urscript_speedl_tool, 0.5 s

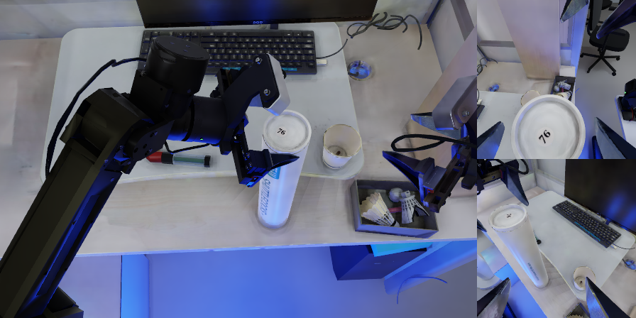R 215 491 265, -68 47 56, 64 2 77, 70. L 57 513 291, 87 47 16, 18 -1 -98, 87. Camera 909, 0 90 43, 100 1 0

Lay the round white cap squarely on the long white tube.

speedl(in_tool([0.000, 0.000, 0.000, 0.00, 0.00, 0.00]), a=5) # right
rq_move(50) # right
speedl(in_tool([-0.002, -0.001, -0.060, 0.00, 0.00, 0.00]), a=5) # left
rq_move(0) # left
